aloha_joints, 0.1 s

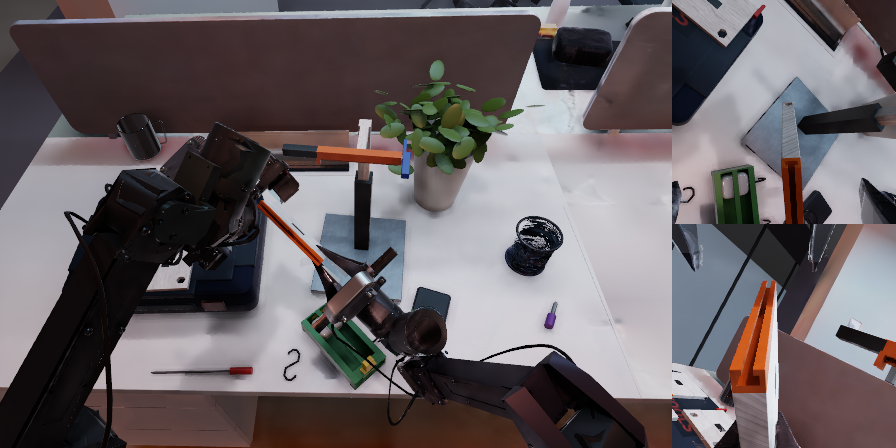R joints 39 110 52 84 -12 -27, 369 59 264, 54 73 41, 57 -68 47, 11. L joints -34 103 137 -86 -23 -71, 377 146 358, 67 1 -75, 54 -70 47, 81. Camera 4 -4 815, 61 6 -79, 5 -100 -3
[-0.591, 1.796, 2.383, -1.498, -0.408, -1.231, 0.93, 0.684, 1.923, 0.912, 1.471, -0.201, -0.464, 0.13]

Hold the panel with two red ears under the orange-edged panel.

[-0.516, 1.794, 2.301, -1.452, -0.351, -1.094, 0.94, 0.566, 1.859, 0.871, 1.414, -0.385, -0.408, 0.00]
